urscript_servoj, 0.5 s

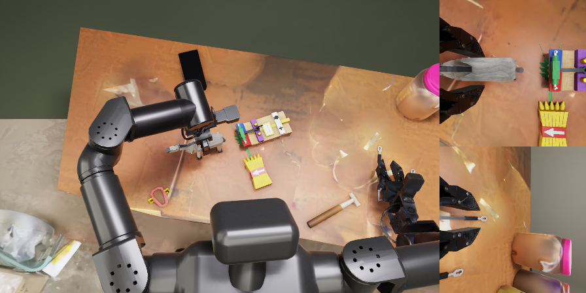R joints -72 -81 150 -92 -96 -56 -12, 370 -562 67, 86 -15 -50, -17 -99 0, 32. L joints -95 24 -110 -91 78 68 -10, 440 103 95, 1 -2 -100, -95 -32 0, 53. Camera 13 58 1315, 32 -1 -95, -1 -100 1
servoj([-1.2512, -1.4203, 2.6166, -1.6075, -1.6799, -0.9747, -0.2093]) # right
rq_move(176) # right
servoj([-1.6596, 0.4240, -1.9164, -1.5849, 1.3580, 1.1885, -0.1829]) # left
rq_move(124) # left

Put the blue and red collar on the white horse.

rq_move(175) # right
servoj([-1.7905, 0.4574, -1.8626, -1.6592, 1.4287, 1.2895, -0.2141]) # left
rq_move(120) # left
